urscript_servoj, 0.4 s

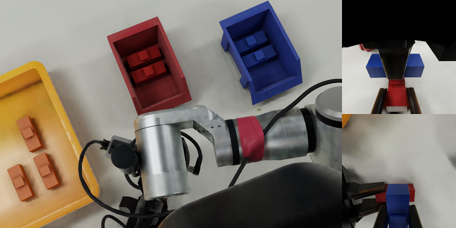R joints -64 -21 64 -91 -43 89 -61, 260 5 63, 0 0 -100, 77 -64 0, 26. L joints 2 14 -30 -79 -18 -24 77, 234 27 21, 74 -61 -28, -64 -77 0, 26. Camera 173 24 1000, 19 -7 -98, -35 -94 0
servoj([-1.1121, -0.3691, 1.1224, -1.5866, -0.7431, 1.5457, -1.0711]) # right
rq_move(118) # right
servoj([0.0385, 0.2507, -0.5188, -1.3756, -0.3089, -0.4198, 1.3504]) # left
rq_move(119) # left

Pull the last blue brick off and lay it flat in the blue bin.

servoj([-1.1110, -0.3709, 1.1238, -1.5910, -0.7494, 1.5426, -1.0689]) # right
rq_move(212) # right
rq_move(193) # left
